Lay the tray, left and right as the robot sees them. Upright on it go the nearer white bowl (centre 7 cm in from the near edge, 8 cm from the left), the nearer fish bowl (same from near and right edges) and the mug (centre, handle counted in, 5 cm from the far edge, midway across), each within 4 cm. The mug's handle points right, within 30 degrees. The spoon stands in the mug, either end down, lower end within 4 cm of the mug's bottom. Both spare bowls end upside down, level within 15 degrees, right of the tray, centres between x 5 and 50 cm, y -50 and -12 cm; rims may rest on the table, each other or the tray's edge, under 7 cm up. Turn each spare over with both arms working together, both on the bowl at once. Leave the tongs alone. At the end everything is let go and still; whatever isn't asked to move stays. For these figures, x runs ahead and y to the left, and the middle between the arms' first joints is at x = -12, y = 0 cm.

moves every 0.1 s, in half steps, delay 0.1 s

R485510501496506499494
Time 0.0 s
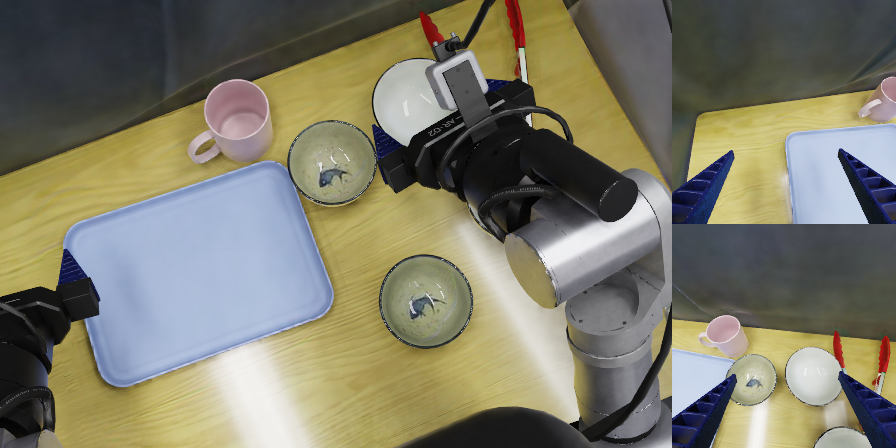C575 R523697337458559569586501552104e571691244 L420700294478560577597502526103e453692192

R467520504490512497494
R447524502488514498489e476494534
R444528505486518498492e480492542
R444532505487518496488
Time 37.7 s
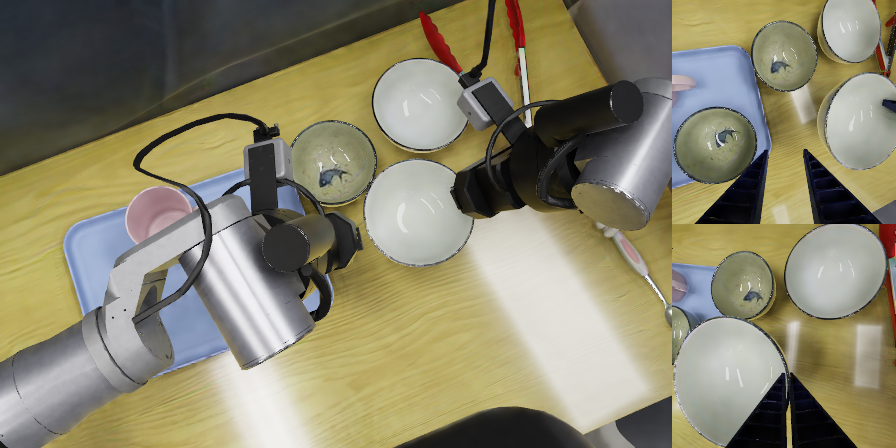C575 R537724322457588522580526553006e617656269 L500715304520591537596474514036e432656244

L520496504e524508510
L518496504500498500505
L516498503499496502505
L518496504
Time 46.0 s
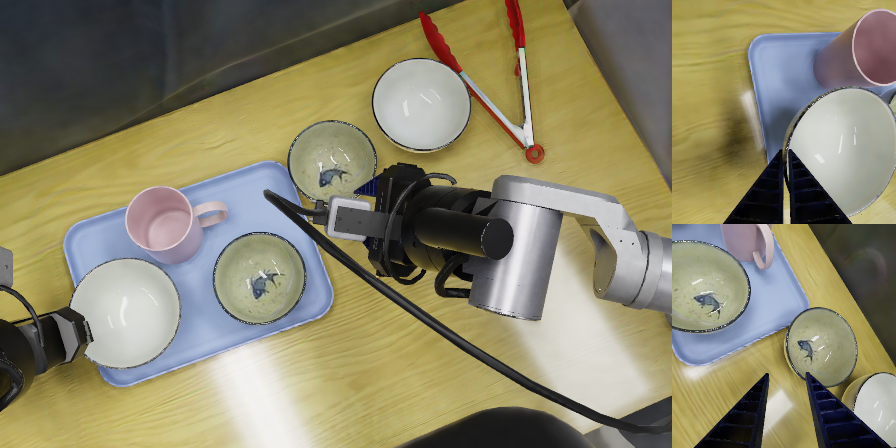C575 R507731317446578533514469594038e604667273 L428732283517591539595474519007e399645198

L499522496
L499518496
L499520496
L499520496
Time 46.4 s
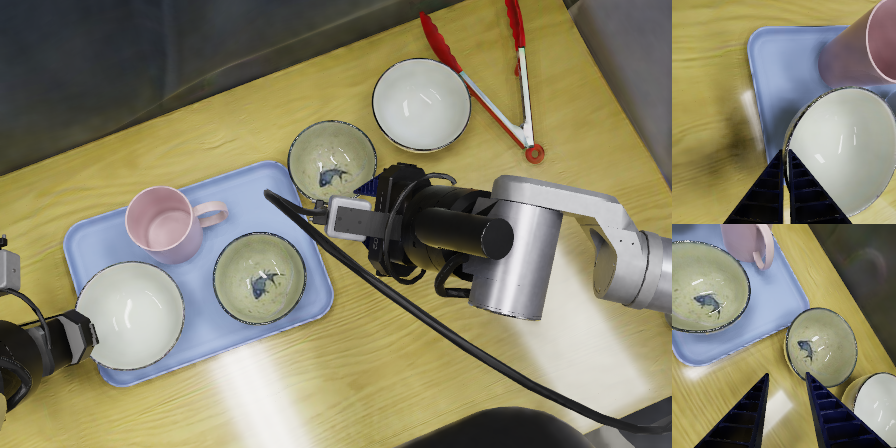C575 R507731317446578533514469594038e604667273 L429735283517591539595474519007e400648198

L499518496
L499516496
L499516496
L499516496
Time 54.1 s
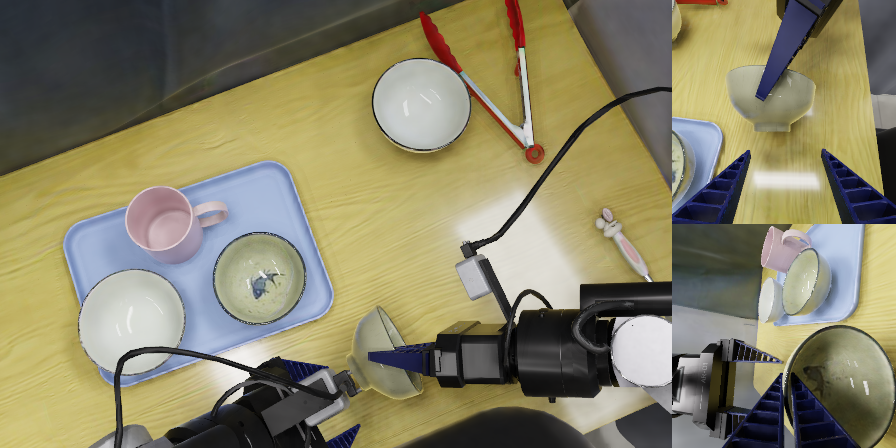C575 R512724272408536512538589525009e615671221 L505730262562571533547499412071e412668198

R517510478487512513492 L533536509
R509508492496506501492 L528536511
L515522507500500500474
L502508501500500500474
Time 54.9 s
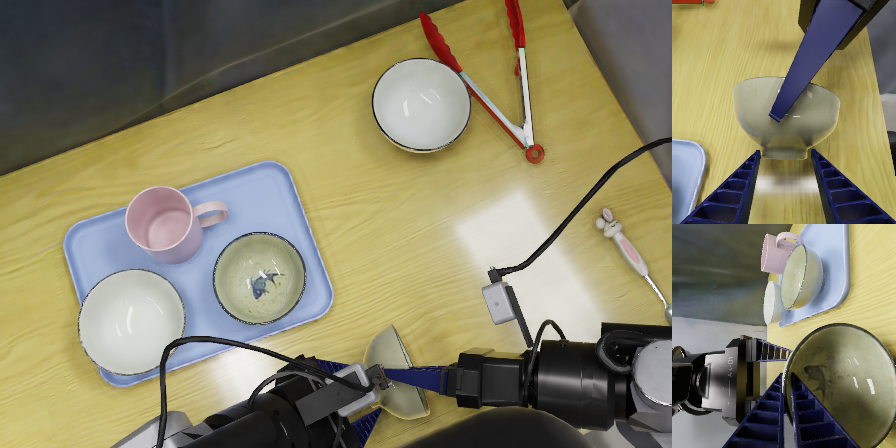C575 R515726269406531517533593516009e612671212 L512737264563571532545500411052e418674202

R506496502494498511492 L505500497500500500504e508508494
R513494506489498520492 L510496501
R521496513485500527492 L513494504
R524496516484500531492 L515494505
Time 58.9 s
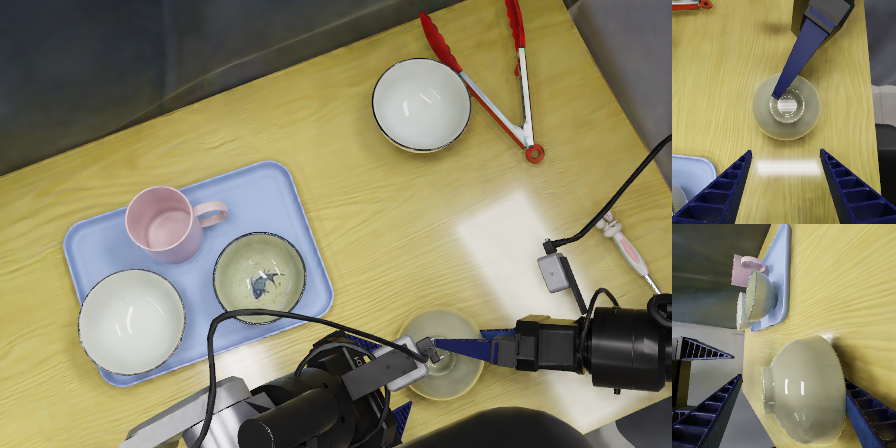C575 R534739280410538519542588521095e612673219 L518728267555578529545501411069e426677214

R511506499507498485505 L480488489
R520508504506500487500 L484488491
R530512512507500483500 L481486488497500501500
R530510512505500485500 L480490489
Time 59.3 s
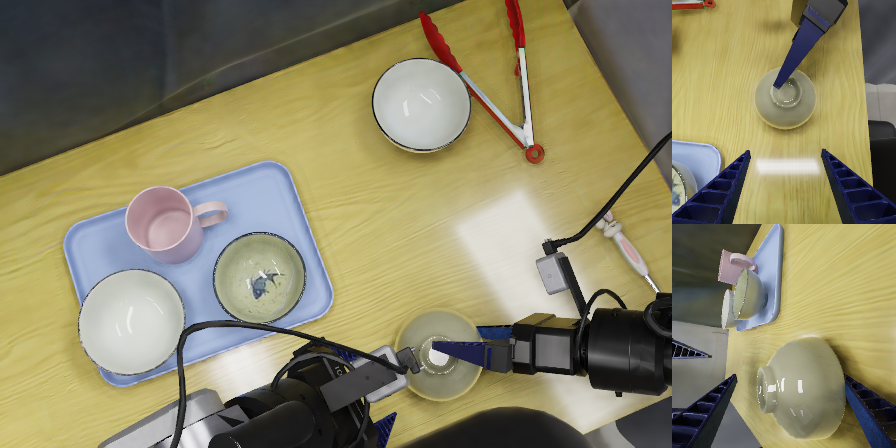C575 R536740280414546521551582526103e615670217 L513724264555578528545500411071e422675211

R526506510503500490500 L491494495e497502491
R525506508 Le502506492
R522506509
R520508509
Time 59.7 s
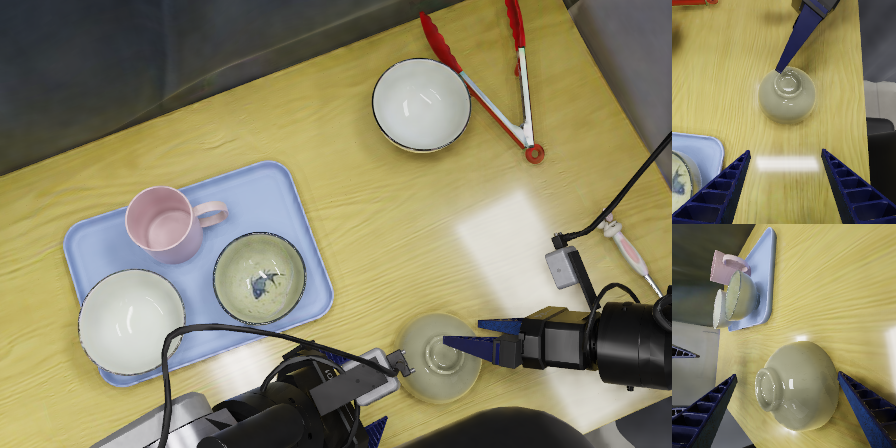C575 R540740282416550522554580528103e617668217 L511723264555579528546500411071e421674210

R520506509
R520506509
R520506509
R517506507
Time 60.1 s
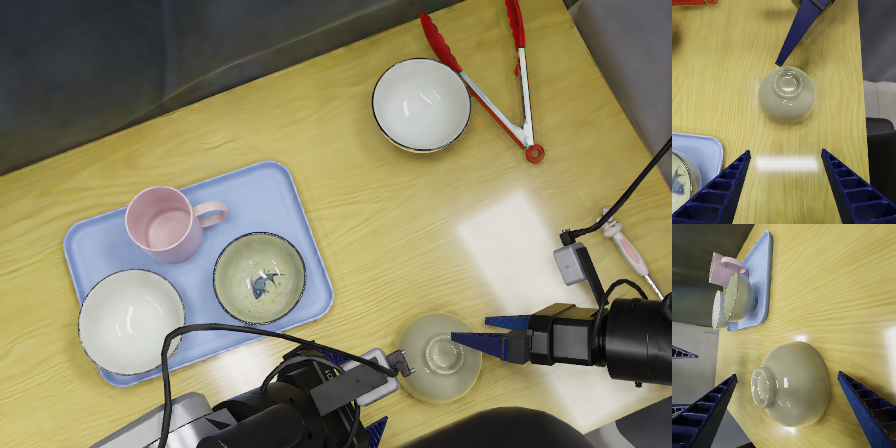C575 R542740283416550522554580527103e617668218 L511723264555579528546500411071e421674210

R513506506e496504499
R510506503e495504496
R508506502
R510506503
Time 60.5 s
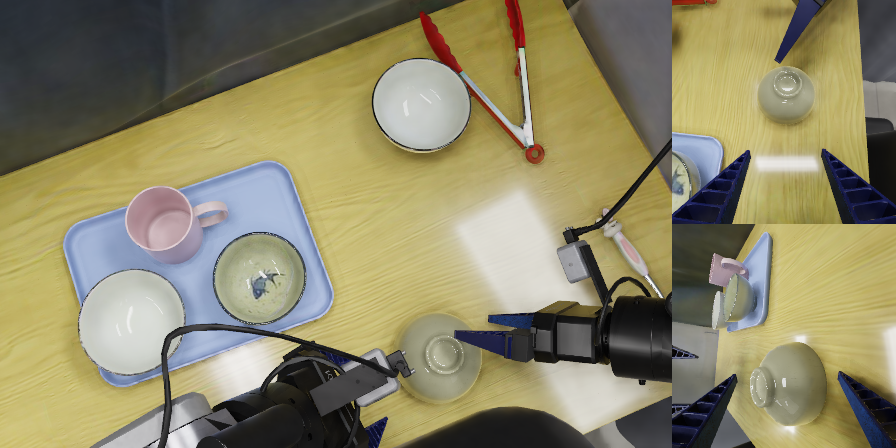C575 R543740283416550522554579528103e617669218 L511723263555579528546500411071e421674210

R510506503
R508506502
R504504501
hold
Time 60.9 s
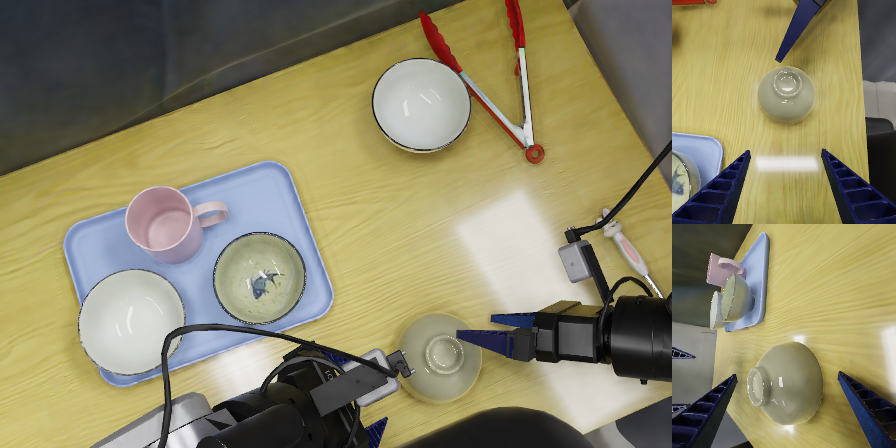C575 R544741284417551522555579528103e617668218 L511723263555579528546500411071e421674210

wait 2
R507480504 L490500511
R514462509 L481500521501502498500
R502460526510496489494 L467500536503500497500
R488468542517494478494 L464498541503500497500
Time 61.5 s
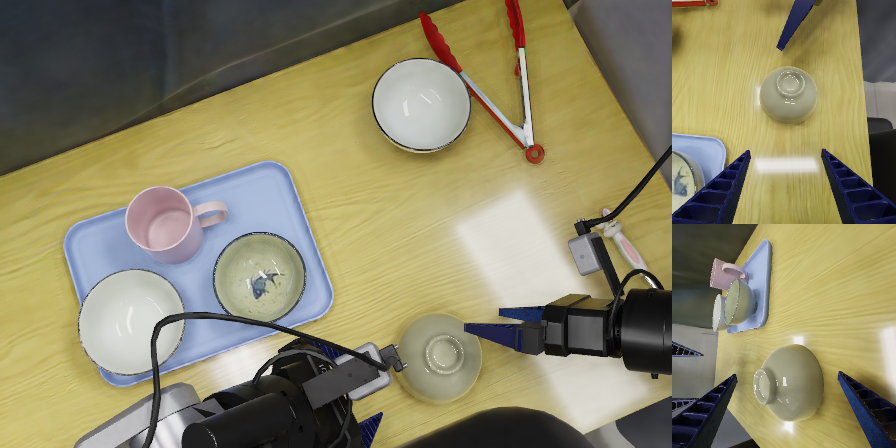C575 R546736286418553522557577528102e619666219 L510723266557578527544499410071e419673210

R473476550521492473490 L461498542503500497500
R468488548522490471493 L461498544503500497500
R464488547521490473489 L461500544503498497500
R465490550521490473492e489522547 L461498544503498497500
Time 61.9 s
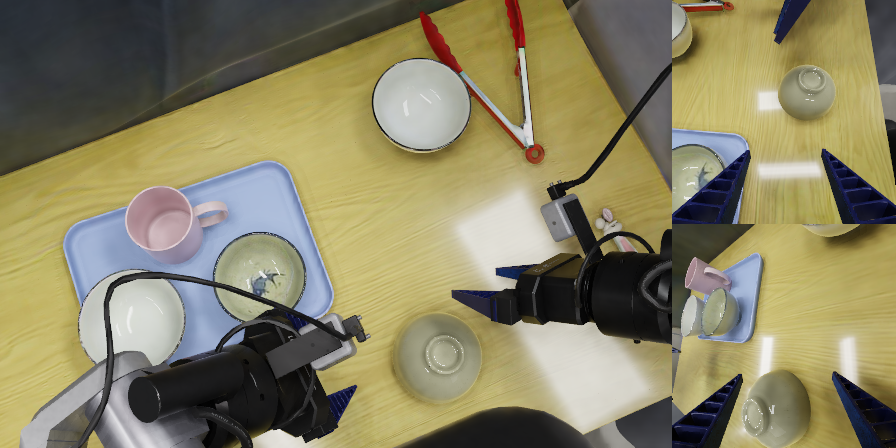C575 R543734297430566528570558541089e623663227 L503723273560575528543499410071e415668210

R463490549521490473489e476534547 L461498542503500497500
R463490551521492473493 L461498544
R463490549521490473489 L459498543503500497500
R461490548521490473492 L461496544
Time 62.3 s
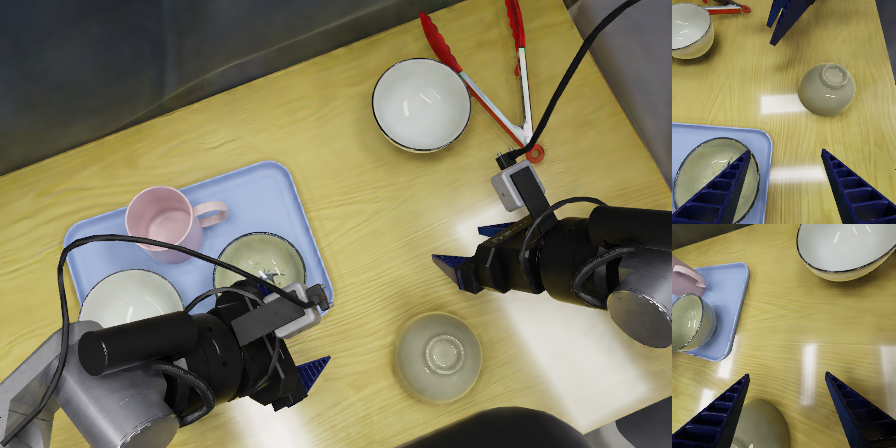C575 R537733309444575535578534552075e619669238 L496722281562573529542500409071e412665211

R463492549520492471489 L459500543501498496500e501498504
R463492549519490473493 L464498539e503502505
R463492549521490473489 L478502522
R468496548520492471492 L493500510
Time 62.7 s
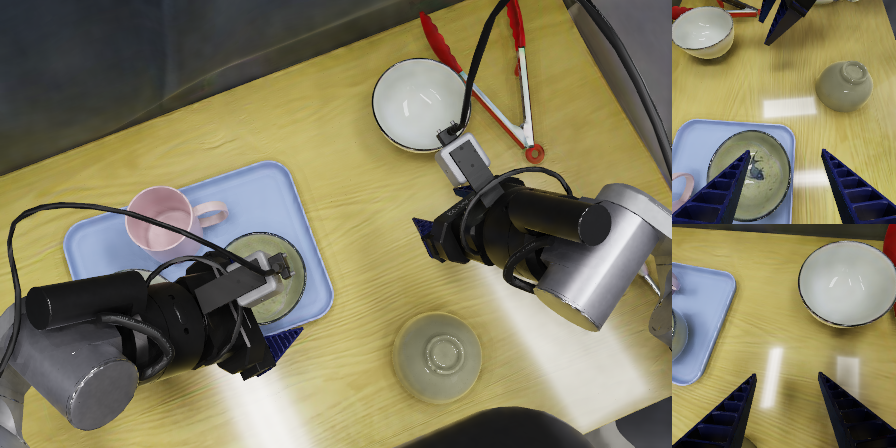C575 R532731320459579545580507560061e609675250 L489722288564571529542500409071e412664212

R476498524509494484500 L499498504
R478498522509496486493
R484502529512496481493
R474496527511494485500
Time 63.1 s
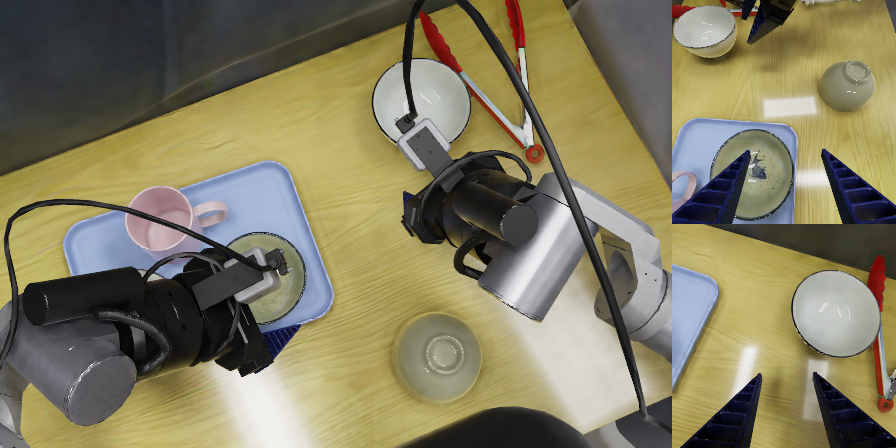C575 R528731328470580552577488562051e601678258 L488722289564571529542500409071e412664212

R487500515506496489500
R488500511505498491493
R492502512505498491493
R488500511504496493500
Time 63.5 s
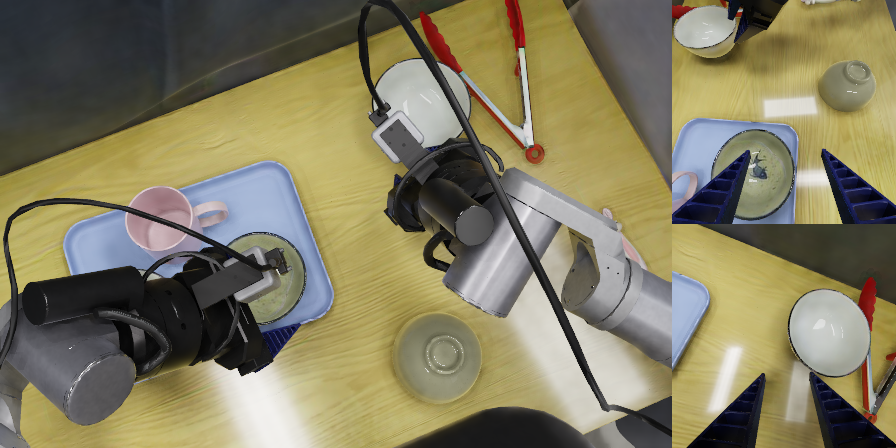C575 R525730332475579556575478563045e595679262 L488721289564571529542500409071e412664212

R493502510504498493500
R491502508504498493500
R492502506502498494500
R492500506502498494500
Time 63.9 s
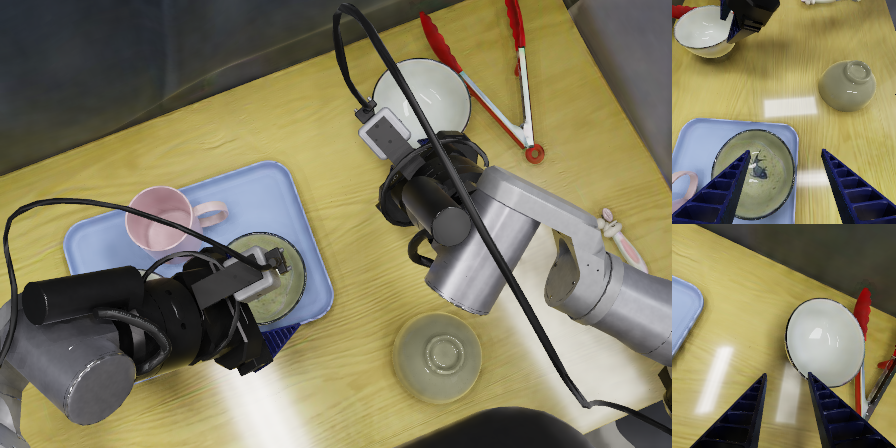C575 R524730335479578559573473563043e592680264 L488721289564571530542500409071e412664212

R493500508504498493500
R493502502
R497502497
hold
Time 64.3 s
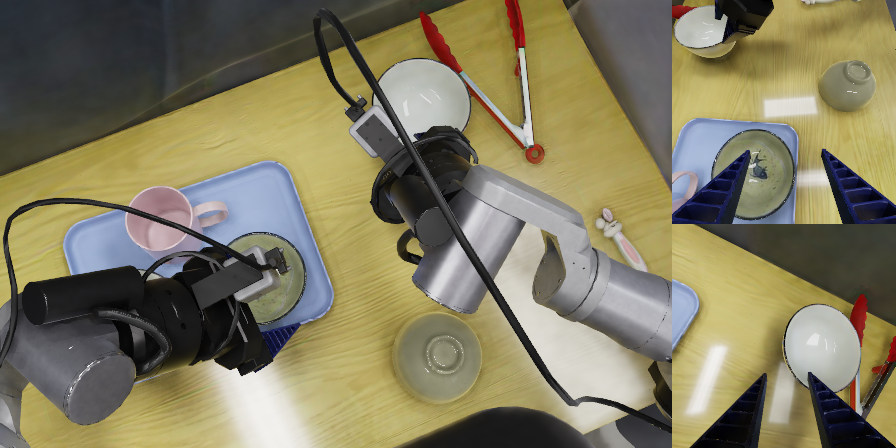C575 R523730336481577560571469563043e590680266 L488721289564571530542500409071e412664212

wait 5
R495514509
R492526518
R493534527
R493536529
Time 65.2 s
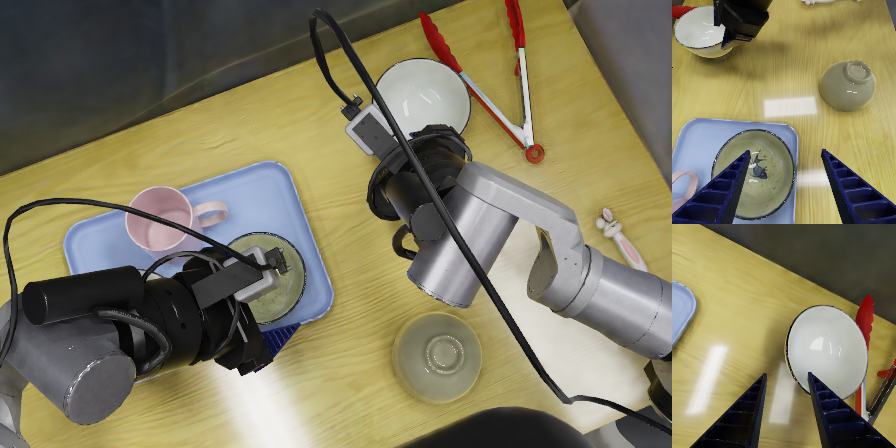C575 R522733338480578560571469563043e589680266 L488721289564571530542500409071e412664212

R493538529
R493538529
R495538530
R495538530
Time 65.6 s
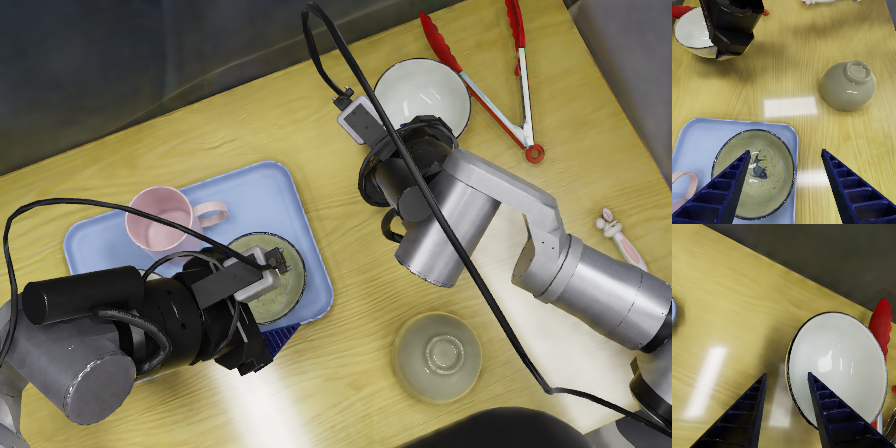C575 R520741344480578560571469563043e585681268 L488721289564571530542500409071e412664212

R496522518500500500460
R500506506500500500460
R499500502500500500473
R501500503500500500491
